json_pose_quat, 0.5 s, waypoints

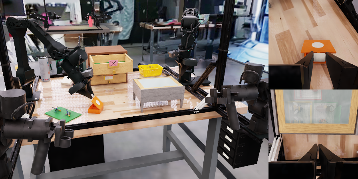R -226 -311 155, 1 13 -99, 100 -5 0, 0. L -211 141 78, -24 -53 -81, -91 42 -1, 20. Camera -1255 228 503, 90 -26 -36, -27 -96 0
{"right": {"position": [-0.226, -0.311, 0.155], "rotation": [0.047, -0.723, -0.687, -0.048], "gripper": 0.000}, "left": {"position": [-0.211, 0.141, 0.078], "rotation": [0.256, 0.511, -0.803, 0.166], "gripper": 0.020}}

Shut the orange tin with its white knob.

{"right": {"rotation": [0.047, -0.724, -0.687, -0.050]}, "left": {"position": [-0.203, 0.159, 0.046], "rotation": [0.253, 0.514, -0.803, 0.166], "gripper": 0.014}}
